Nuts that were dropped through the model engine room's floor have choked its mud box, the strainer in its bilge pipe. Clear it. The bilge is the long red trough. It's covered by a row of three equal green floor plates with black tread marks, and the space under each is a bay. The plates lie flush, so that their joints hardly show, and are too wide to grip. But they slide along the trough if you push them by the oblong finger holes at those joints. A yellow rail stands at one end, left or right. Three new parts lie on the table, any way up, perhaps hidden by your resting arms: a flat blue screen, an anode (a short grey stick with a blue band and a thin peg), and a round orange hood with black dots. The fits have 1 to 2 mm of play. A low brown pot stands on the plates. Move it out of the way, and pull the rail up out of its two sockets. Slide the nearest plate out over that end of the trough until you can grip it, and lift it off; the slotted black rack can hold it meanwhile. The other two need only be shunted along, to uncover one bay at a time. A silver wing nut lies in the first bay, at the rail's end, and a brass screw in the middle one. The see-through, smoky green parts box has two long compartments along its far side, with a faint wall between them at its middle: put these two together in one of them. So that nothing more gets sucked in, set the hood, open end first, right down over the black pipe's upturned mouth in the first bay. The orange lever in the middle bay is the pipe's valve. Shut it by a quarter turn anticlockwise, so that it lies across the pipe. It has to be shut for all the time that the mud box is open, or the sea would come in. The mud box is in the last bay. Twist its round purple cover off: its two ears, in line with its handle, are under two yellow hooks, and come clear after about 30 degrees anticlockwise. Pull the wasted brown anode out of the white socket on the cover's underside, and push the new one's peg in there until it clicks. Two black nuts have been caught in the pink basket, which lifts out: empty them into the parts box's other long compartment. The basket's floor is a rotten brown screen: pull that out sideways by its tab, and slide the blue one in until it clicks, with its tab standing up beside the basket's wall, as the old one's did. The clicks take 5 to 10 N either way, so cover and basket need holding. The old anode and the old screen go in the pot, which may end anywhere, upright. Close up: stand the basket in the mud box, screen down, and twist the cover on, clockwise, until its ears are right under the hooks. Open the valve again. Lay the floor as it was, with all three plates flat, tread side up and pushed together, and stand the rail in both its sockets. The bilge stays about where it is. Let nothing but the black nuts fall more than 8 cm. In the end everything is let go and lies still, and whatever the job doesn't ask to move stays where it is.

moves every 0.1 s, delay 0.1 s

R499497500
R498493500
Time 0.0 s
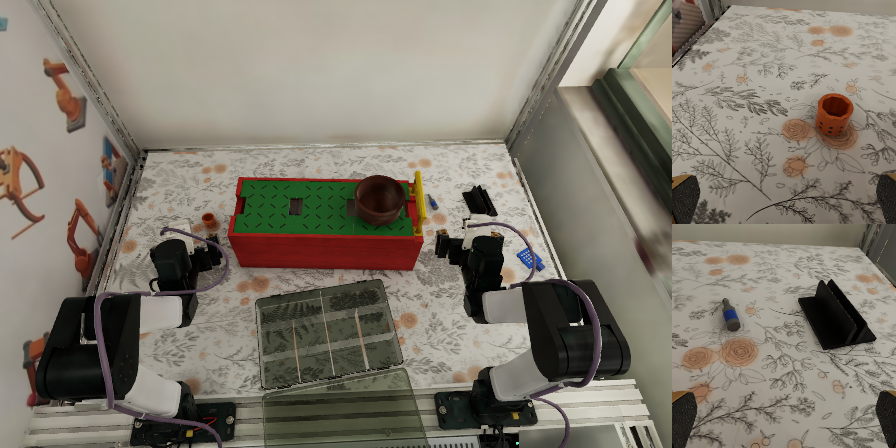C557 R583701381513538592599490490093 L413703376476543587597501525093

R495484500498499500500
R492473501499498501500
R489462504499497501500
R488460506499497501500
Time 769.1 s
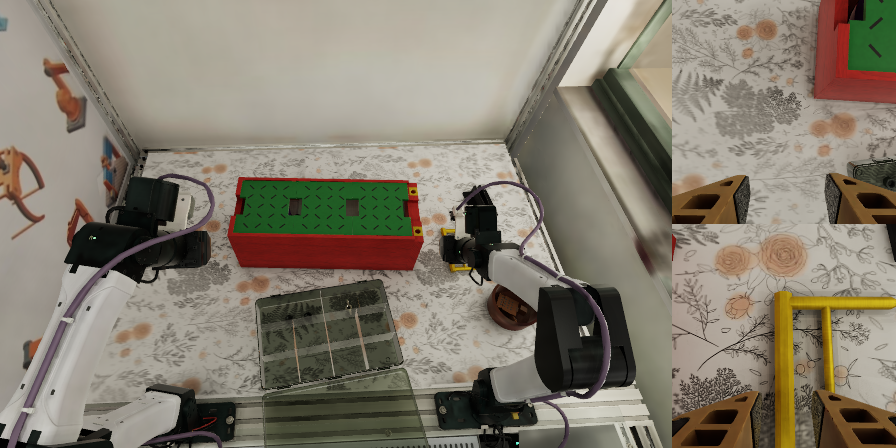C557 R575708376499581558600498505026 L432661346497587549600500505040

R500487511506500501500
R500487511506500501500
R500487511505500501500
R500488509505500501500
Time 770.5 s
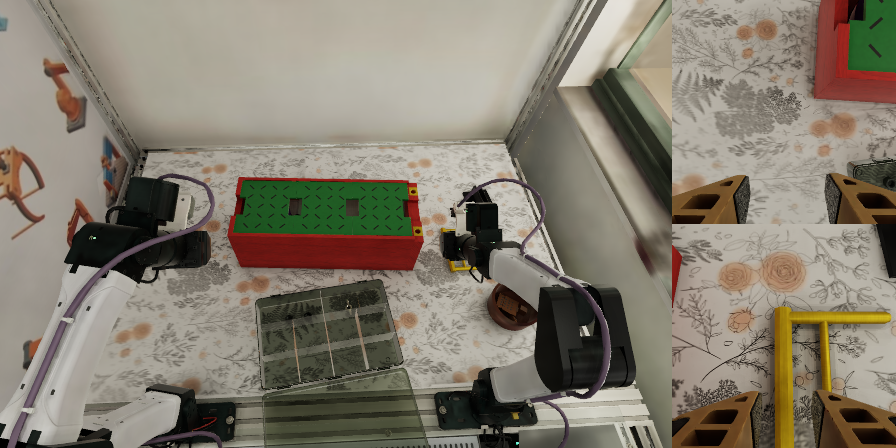C557 R576707378498580561600498505026 L432661346497587549600500505040

R499495503
R499495503
R499495503
R499495503
R499495503
R499495503
R499495503
R499496502
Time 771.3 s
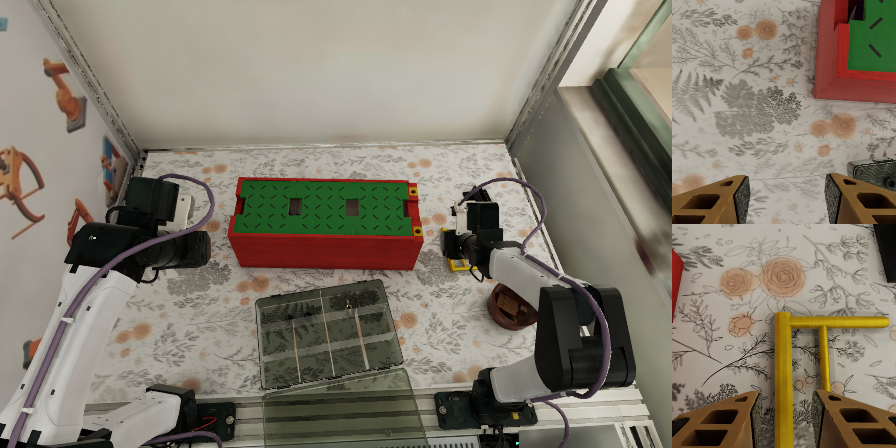C557 R575706378498579561600499505026 L432661346497587549600500505040

R500496502
R500497501
R500497501
R500497501
R500497501
R500497501
R500497501
R500497501
R500497501
R500498501
hold
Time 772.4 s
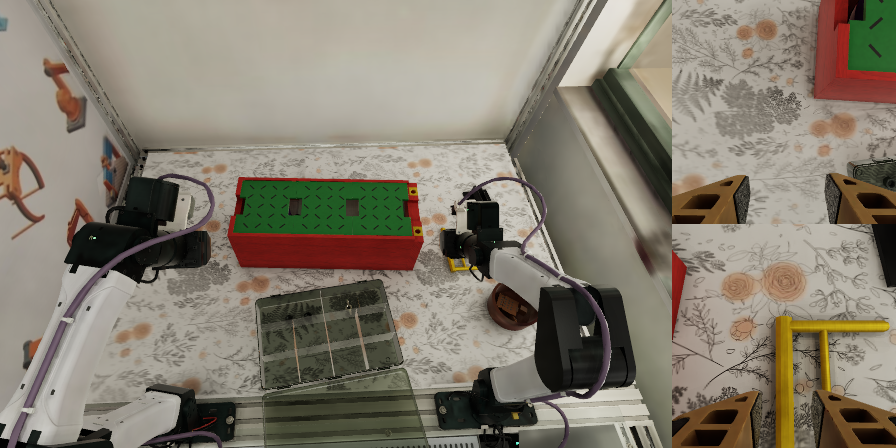C557 R575706379498578562600499505026 L432661346497587549600500505040

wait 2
R500501500
R500503500
R501510501
R501516501
R501524499
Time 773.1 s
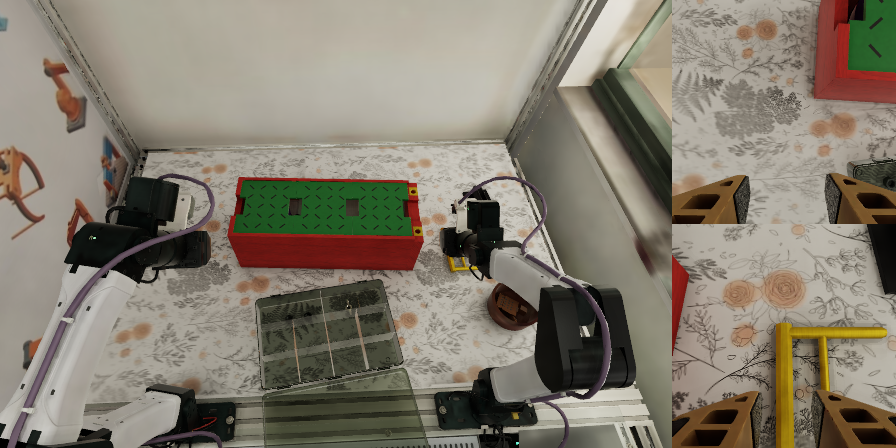C557 R575704380498577564600499505026 L432661346497587549600500505040

R501532496496499500500
R501536492494499500500
R501532490494499500500
R500528491495499499500
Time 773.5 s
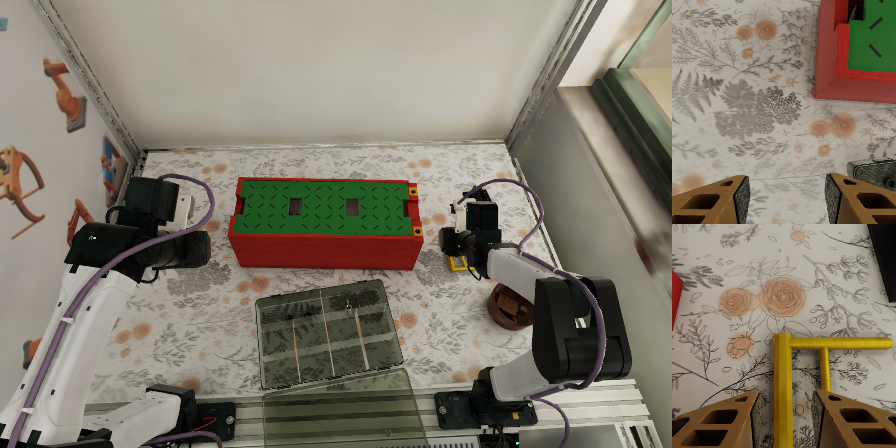C557 R575707382497575566600499505026 L432661346497587549600500505040

R500528490495499499500
R500530490495500499500
R500531488494500499500
R501530489494500500500
